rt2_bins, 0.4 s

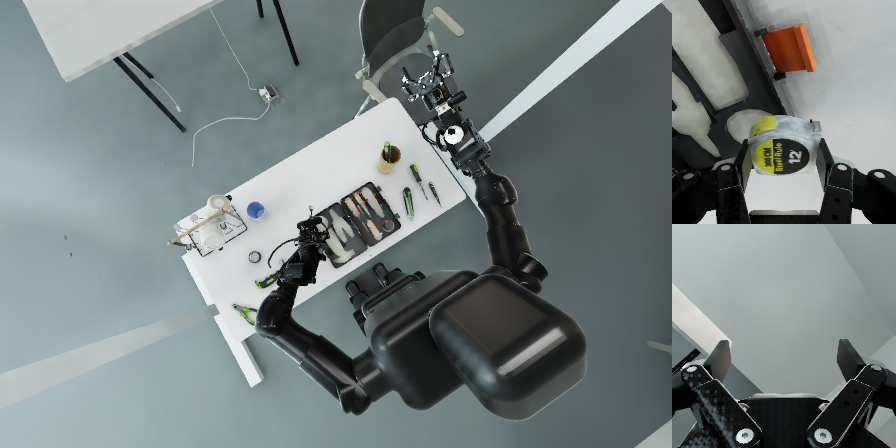R 659 -405 470, 96 4 27, -19 -64 75, 88. L 414 143 86, 29 -12 -95, 34 94 -2, 53. Camera 259 119 1180, 13 -7 -99, -53 -85 -1

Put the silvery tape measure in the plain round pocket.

0 128 128 128 128 128 128 0 146 102 116 128 128 126 150
